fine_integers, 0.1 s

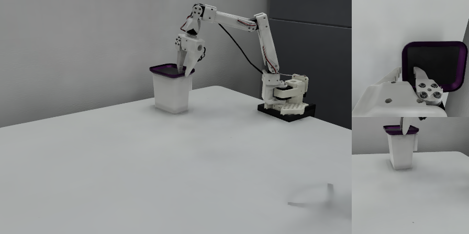R 203 -157 117, 15 -13 -98, 15 -98 15, 19. Camera 738 603 340, -52 -77 -35, -83 56 0
20316,-15704,11696,29866,2405,2127,1945

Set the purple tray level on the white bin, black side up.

20317,-15705,11695,29851,2439,2141,1980
